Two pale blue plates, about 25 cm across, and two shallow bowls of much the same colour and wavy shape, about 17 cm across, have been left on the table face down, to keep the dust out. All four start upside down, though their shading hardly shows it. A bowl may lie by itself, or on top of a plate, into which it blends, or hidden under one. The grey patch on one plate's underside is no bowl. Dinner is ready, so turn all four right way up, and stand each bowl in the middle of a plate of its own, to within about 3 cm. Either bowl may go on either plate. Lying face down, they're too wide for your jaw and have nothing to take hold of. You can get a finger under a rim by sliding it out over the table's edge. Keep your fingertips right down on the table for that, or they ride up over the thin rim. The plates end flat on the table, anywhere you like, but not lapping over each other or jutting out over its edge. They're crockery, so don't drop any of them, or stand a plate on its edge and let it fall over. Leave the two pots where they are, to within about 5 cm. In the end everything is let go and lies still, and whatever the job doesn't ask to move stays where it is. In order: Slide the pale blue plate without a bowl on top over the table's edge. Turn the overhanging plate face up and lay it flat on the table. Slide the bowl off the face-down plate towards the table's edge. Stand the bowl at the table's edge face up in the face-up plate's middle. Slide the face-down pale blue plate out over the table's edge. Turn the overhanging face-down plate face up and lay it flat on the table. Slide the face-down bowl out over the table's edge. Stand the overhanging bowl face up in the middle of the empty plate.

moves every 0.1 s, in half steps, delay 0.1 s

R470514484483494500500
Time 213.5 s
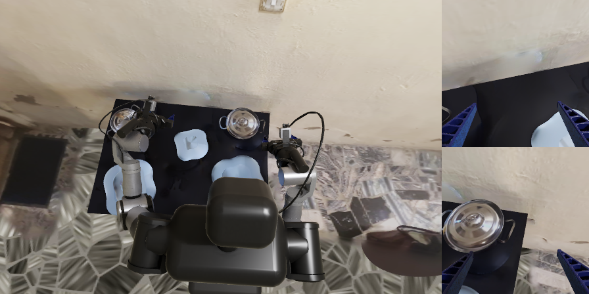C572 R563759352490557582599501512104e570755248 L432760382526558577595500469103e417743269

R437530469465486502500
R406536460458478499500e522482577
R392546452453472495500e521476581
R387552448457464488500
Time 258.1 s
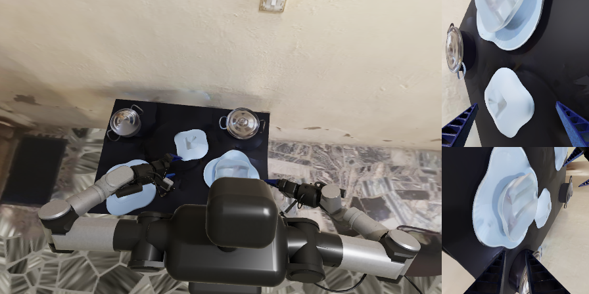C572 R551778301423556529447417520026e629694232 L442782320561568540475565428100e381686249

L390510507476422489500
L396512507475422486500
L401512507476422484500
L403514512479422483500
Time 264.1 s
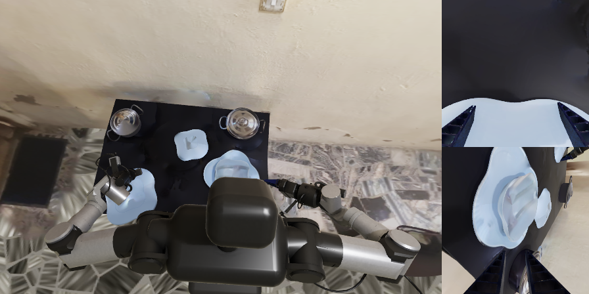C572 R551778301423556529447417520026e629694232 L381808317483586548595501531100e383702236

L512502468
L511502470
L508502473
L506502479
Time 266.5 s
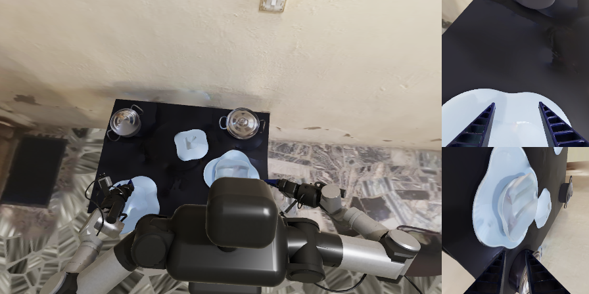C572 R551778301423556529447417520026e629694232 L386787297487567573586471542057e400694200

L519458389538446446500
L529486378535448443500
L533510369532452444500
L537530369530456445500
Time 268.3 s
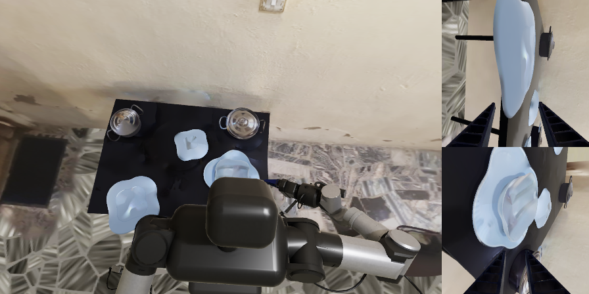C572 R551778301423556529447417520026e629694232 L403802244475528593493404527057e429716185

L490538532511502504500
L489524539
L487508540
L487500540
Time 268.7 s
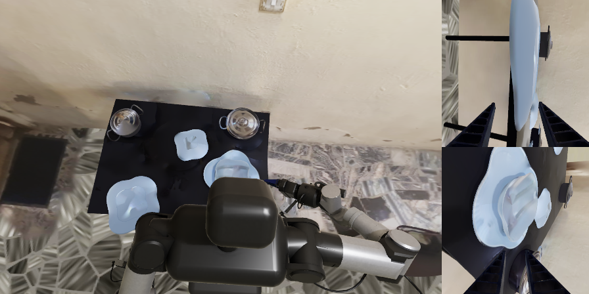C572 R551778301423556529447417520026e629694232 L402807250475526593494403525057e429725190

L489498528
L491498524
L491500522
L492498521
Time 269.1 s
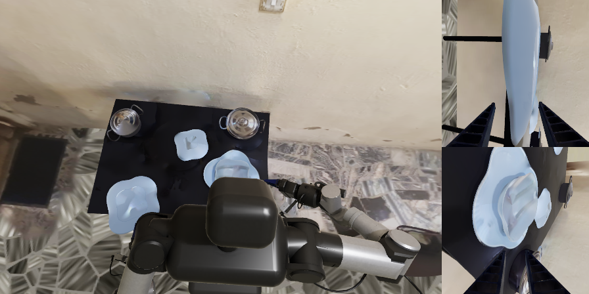C572 R551778301423556529447417520026e629694232 L400807255475526594494403525057e428724190

L493498519
L492498516
L494498517
L494500517
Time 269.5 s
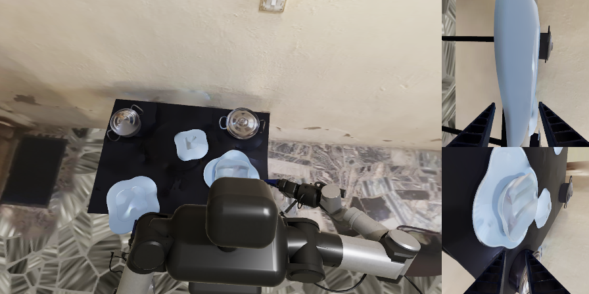C572 R551778301423556529447417520026e629694232 L400807259475526593494403525057e427725191

L494498515
L495498507
L495498502
L496498500
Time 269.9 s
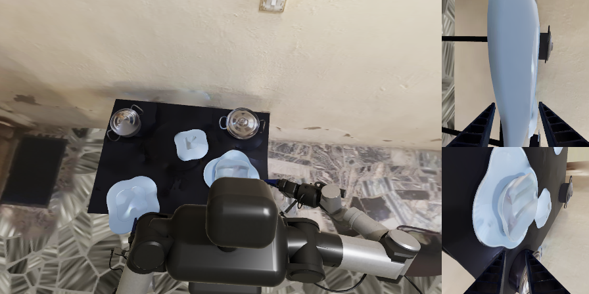C572 R551778301423556529447417520026e629694232 L399807260476525594494403525057e427725191

L496498500
Le506506500
Le506506500
hold
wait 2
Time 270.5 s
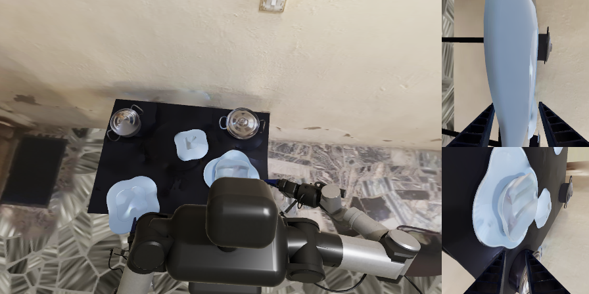C572 R551778301423556529447417520026e629694232 L398807260475525594494403524057e427725191

hold
hold
hold
hold
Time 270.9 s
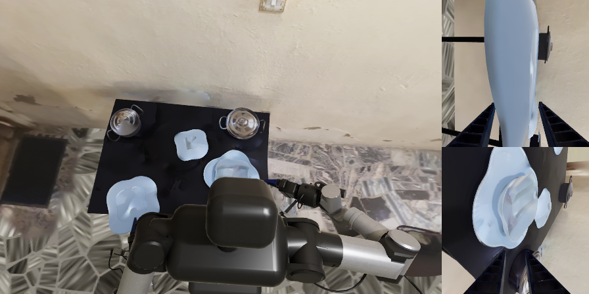C572 R551778301423556529447417520026e629694232 L399807260475525594495403525057e427725191

L500500500502500501460
L500500500502500501460
L501500503501500498460
L502502501500500500468
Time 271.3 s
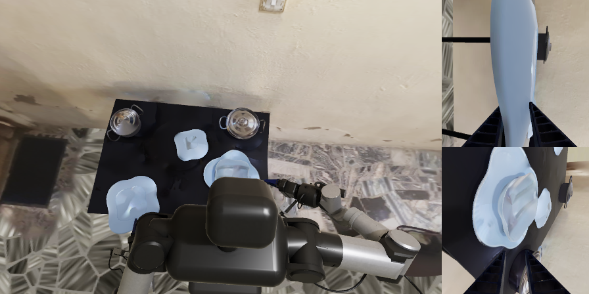C572 R551778301423556529447417520026e629694232 L399806260475524594494403523033e427725191

L501504498500500500469
L499504497500500500469
L499482504
L497460507504500501490
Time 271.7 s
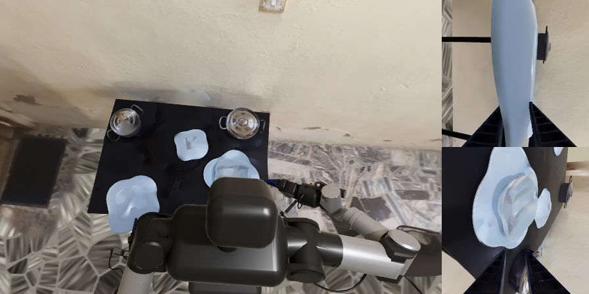C572 R551778301423556529447417520026e629694232 L399804261475524594494403523031e427723190

L494432515509500504490
L492420521511500504472
L489412524512500507476
L488408525515500510480
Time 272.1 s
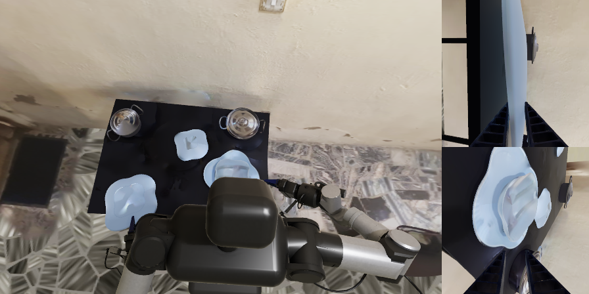C572 R551778301423556529447417520026e629694232 L397791264474518595497402518017e427716186

L486404531518500515485
L483402532520500521490
L483402539512504537492
L487406540503508553494
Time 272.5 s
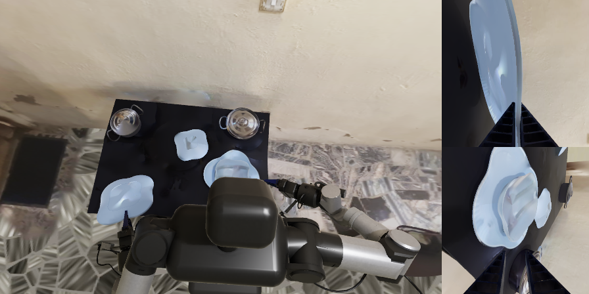C572 R551778301423556529447417520026e629694232 L394773270474505596514401509007e428709183

L494422538495514562494
L497440535488516566494
L499452532485516567494
L499456530488516566494
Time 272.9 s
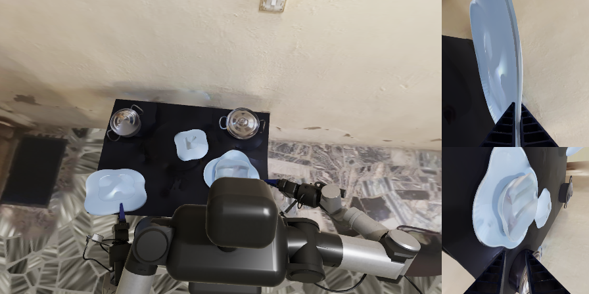C572 R551778301423556529447417520026e629694232 L393762277483504598559420514007e428703181

L501462526488518566494
L503464527488520566494e490474498
L503470527488520566494
L505476526489520567494
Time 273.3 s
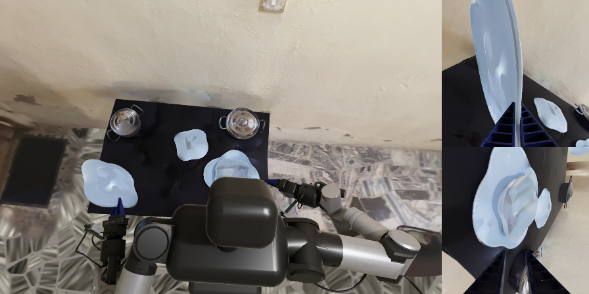C572 R551778301423556529447417520026e629694232 L393757282494511599593465510007e428698180

L503482525489518567494
L503484527491518567494
L503492527492518565494
L503498527490518565494
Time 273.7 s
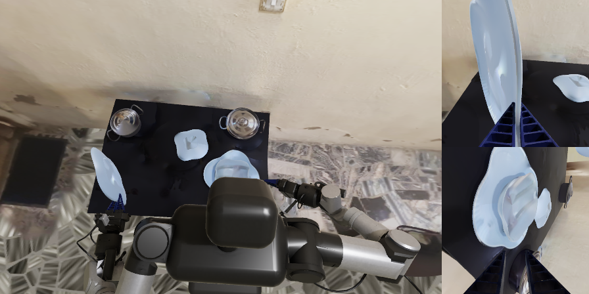C572 R551778301423556529447417520026e629694232 L393757286498519598600509500007e428698180

L504508527489516567494
L504514527489516567494
L504526529486516565494e499520504
L502534529484516564494
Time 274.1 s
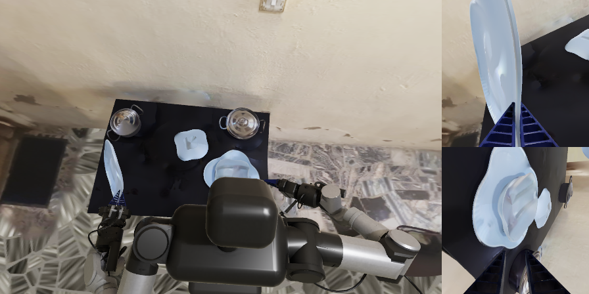C572 R551778301423556529447417520026e629694232 L393762290497530595582555485007e429701180

L506548528483514562494
L506558528481514561494
L508568529477518560494
L508574529475520559494
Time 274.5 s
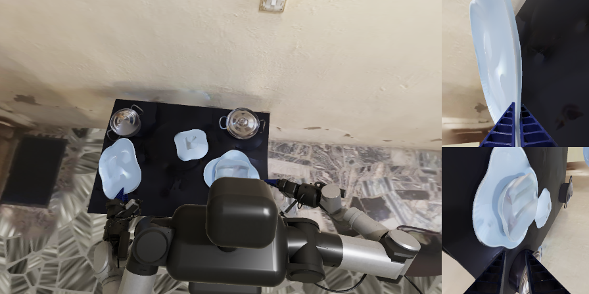C572 R551778301423556529447417520026e629694232 L392775294489543589546582466007e427707183

L509586527476522553494
L509596523475522544494
L508570514484516526494
L509538510495508509494
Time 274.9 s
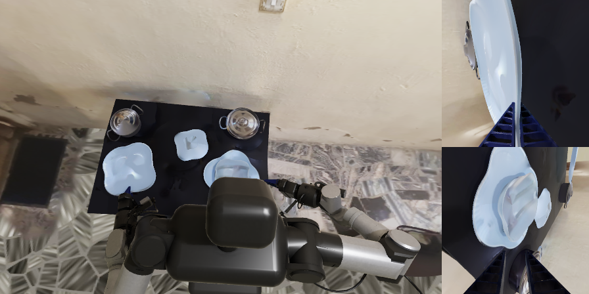C572 R551778301423556529447417520026e629694232 L393793297485554583513584447007e421715188

L504536506496506505494
L507548505496506505494
L507542505
L507532505
